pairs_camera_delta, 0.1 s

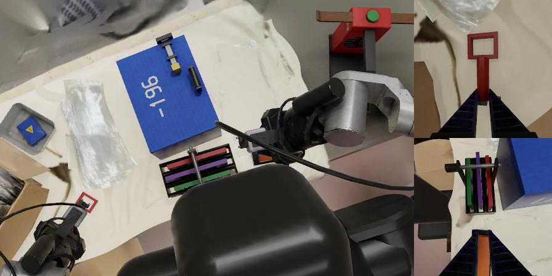R 109 20 974, -52 28 81, -26 -95 16, 18. L -350 228 1094, -3 -21 98, 83 54 14, 19. Camera 1110, 0 -17 -99

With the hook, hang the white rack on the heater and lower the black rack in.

R: position x=-10 y=-6 z=-13 rotation rx=-2.1 ry=-2.2 rz=+0.3 grip=-1 | L: position x=+0 y=+0 z=-13 rotation rx=-0.2 ry=+0.1 rz=+0.0 grip=-19
